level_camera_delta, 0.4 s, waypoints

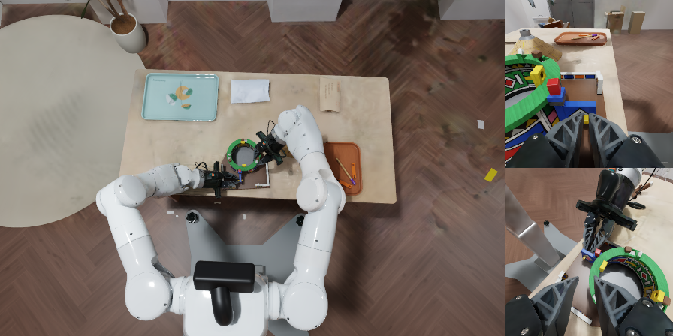R 8 1242 360, -52 77 -36, -55 1 83, 18. L -81 1346 303, 86 50 5, 6 1 -100, 5. Camera 1398, -1 97 26, 100 1 0

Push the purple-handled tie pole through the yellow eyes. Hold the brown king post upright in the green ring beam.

R518505497500509499501 L500500500500500500512
